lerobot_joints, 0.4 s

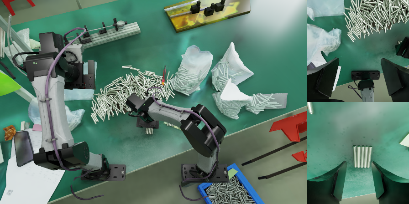R joints 51 104 67 -43 12 56, 218 31 34, 26 1 -96, -9 -99 -4, 51. L joints 11 86 110 -86 6 10, 280 274 310, 48 -1 -88, -1 -100 1, 87. Camera -105 -15 913, 46 2 -89, 1 -100 -2
{"right_j1.pos": 50.9, "right_j2.pos": 103.8, "right_j3.pos": 66.9, "right_j4.pos": -42.8, "right_j5.pos": 11.5, "right_j6.pos": 55.7, "right_grip.pos": 59, "left_j1.pos": 11.4, "left_j2.pos": 85.5, "left_j3.pos": 109.6, "left_j4.pos": -86.1, "left_j5.pos": 6.1, "left_j6.pos": 10.4, "left_grip.pos": 100}

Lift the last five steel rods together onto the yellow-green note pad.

{"right_j1.pos": 51.0, "right_j2.pos": 104.0, "right_j3.pos": 66.9, "right_j4.pos": -43.3, "right_j5.pos": 12.3, "right_j6.pos": 56.0, "right_grip.pos": 60, "left_j1.pos": 11.4, "left_j2.pos": 85.5, "left_j3.pos": 109.6, "left_j4.pos": -86.1, "left_j5.pos": 6.1, "left_j6.pos": 10.4, "left_grip.pos": 100}
